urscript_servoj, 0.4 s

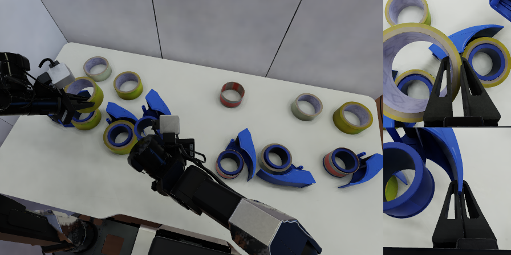R joints 67 130 -106 20 -41 34, 309 113 122, 81 23 -54, 27 -96 -1, 4. L joints 23 94 -74 42 -41 55, 329 352 160, 55 -48 -69, -67 -75 -1, 12. Camera 77 8 690, 41 10 -91, 23 -97 0
servoj([1.1674, 2.2633, -1.8422, 0.3459, -0.7157, 0.5924]) # right
rq_move(244) # right
servoj([0.4024, 1.6469, -1.2941, 0.7399, -0.7205, 0.9578]) # left
rq_move(222) # left

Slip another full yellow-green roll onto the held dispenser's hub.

rq_move(255) # right
servoj([0.2713, 1.6134, -1.3562, 0.9255, -0.7860, 1.1547]) # left
rq_move(255) # left
